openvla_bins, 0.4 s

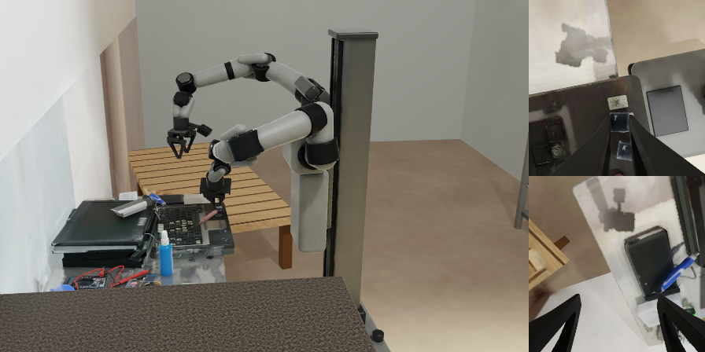R -294 -84 2204, 0 94 34, -27 33 -90, 67. L -162 91 2103, 1 69 72, 100 1 -2, 16. Base. Camera 855, 0 -94 -34

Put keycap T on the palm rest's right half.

128 128 128 128 128 128 193 128 128 128 128 128 128 88 128 128 128
